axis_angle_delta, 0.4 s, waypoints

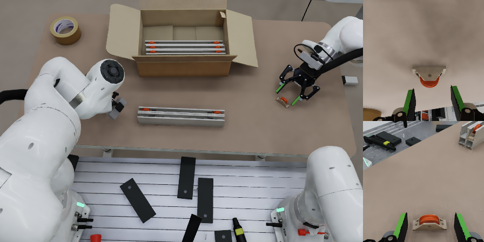R 392 -368 28, -62 62 -48, 71 71 -1, 67. L 355 362 50, 23 51 -83, -92 40 -1, 52. Camera -196 -9 1026, 43 1 -90, 4 -100 0

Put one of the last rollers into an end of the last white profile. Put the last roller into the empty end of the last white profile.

right position: -0.1 -0.2 2.1; rotation: -0.40 -0.36 -0.84 9.6; gripper: 3.2
left position: -0.1 0.2 0.2; rotation: -0.41 0.16 0.90 11.7; gripper: 3.2
